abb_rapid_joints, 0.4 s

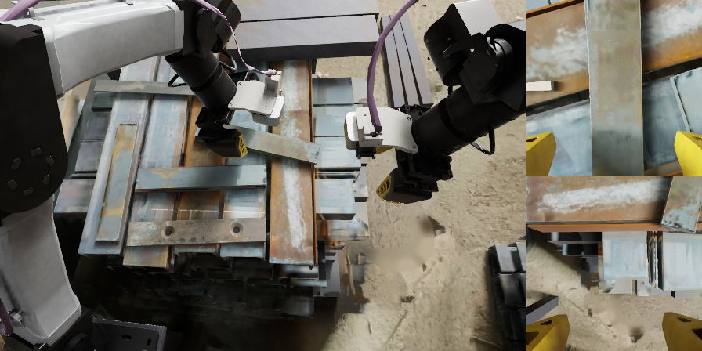R joints 17 96 71 -60 -24 -77, 278 -124 99, -6 41 -91, 100 9 -2, 61. L joints -18 122 91 -57 25 81, 366 87 38, -10 -40 -91, -98 18 2, 79. Camera 52 -2 554, 41 9 -91, 11 -99 -5
T_ROB_R: MoveAbsJ [17.1,95.9,70.5,-60.1,-24.0,-76.9], vmax, fine, tool0;
T_ROB_R: g_MoveTo 60.9;
T_ROB_L: MoveAbsJ [-18.2,121.8,90.8,-56.6,24.5,81.2], vmax, fine, tool0;
T_ROB_L: g_MoveTo 78.9;

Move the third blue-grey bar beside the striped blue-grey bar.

T_ROB_R: g_MoveTo 62.1;
T_ROB_L: MoveAbsJ [-18.1,122.8,89.2,-53.6,24.2,81.3], vmax, fine, tool0;
